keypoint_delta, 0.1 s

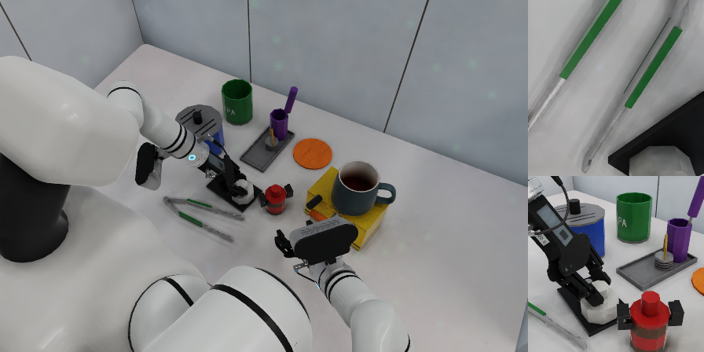R 60 744 409, -28 56 78, 94 1 33, 57. L -52 784 547, 57 82 6, -11 0 99, 34. Camera 835, 0 81 59, 100 0 0

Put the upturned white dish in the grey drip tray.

R500500500495500499504500502 L500500500502500482498500517
